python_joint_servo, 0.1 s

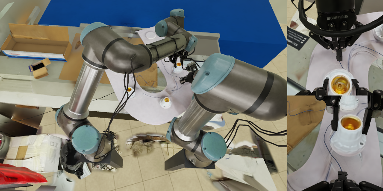R joints 65 -86 149 -171 -62 126, 452 -208 52, 45 30 -84, 55 -83 0, 1. L joints 47 -50 70 -100 -115 -65, 526 -176 106, -41 -19 -89, -42 91 0, 44. Camera -144 39 942, 46 0 -89, 5 -100 2
right.servo_j([1.128, -1.493, 2.594, -2.989, -1.087, 2.199])
right.gripper.move(0.001)
left.servo_j([0.826, -0.872, 1.225, -1.739, -2.000, -1.140])
left.gripper.move(0.044)

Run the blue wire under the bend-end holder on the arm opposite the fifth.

right.servo_j([1.071, -1.481, 2.550, -2.882, -1.041, 2.032])
right.gripper.move(0.000)
left.gripper.move(0.004)
